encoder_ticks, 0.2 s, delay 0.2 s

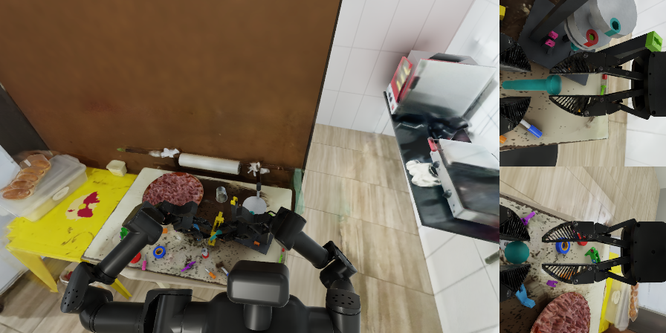R joints -46 -21 45 -126 -30 66 36, 371 158 246, 5 86 -51, 100 -2 7, 26. L joints -17 73 -4 -128 29 37 -75, 372 213 247, 4 -66 -75, -100 2 -7, 28. Camera -121 26 1207, 68 1 -73, 4 -100 2
1527,1814,2555,620,1701,2795,2459,26,1855,2874,1998,595,2384,2464,1198,28

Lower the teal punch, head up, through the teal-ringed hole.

1526,1813,2556,620,1698,2793,2457,0,1858,2879,2006,599,2388,2462,1192,29
